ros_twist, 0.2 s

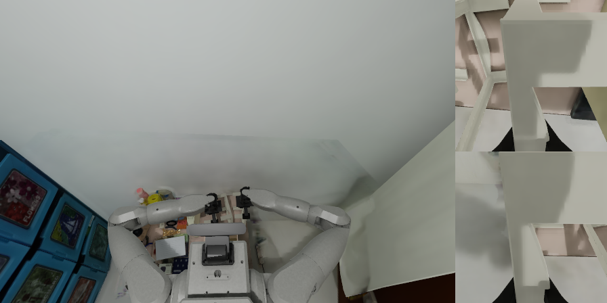R 493 -122 217, 17 0 -99, -4 100 0, 16. L 458 68 214, 17 3 -99, -15 99 1, 15. Camera -54 -46 1386, 65 2 -76, 0 -100 -3

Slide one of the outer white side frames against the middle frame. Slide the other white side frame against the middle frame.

right_twist: {linear: {x: 0.035, y: 0.051, z: -0.003}, angular: {x: -0.01, y: 0.03, z: 0.50}}
right_gripper: {position: 0.000}
left_twist: {linear: {x: 0.036, y: -0.031, z: 0.000}, angular: {x: 0.01, y: 0.01, z: 0.22}}
left_gripper: {position: 0.000}
